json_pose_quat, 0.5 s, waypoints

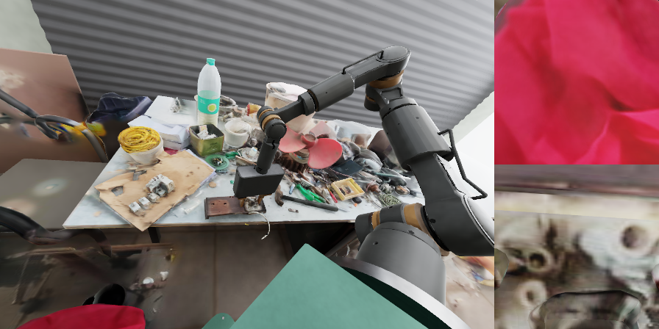R 377 -352 56, -1 0 -100, -38 -93 0, 57. L 470 419 -344, 58 0 -81, 4 -100 3, 72. Base. Head -42 45. Camera 178 -33 511, 49 -61 -63, -65 -73 20
{"right": {"position": [0.377, -0.352, 0.056], "rotation": [0.001, -0.981, 0.192, 0.004], "gripper": 0.057}, "left": {"position": [0.470, 0.419, -0.344], "rotation": [0.006, 0.952, 0.024, 0.305], "gripper": 0.072}, "base": [0.000, 0.000, 0.000], "head": [-0.740, 0.780]}

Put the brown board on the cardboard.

{"right": {"position": [0.369, -0.343, 0.059], "rotation": [-0.002, -0.932, 0.362, 0.003], "gripper": 0.016}, "head": [-0.739, 0.778]}
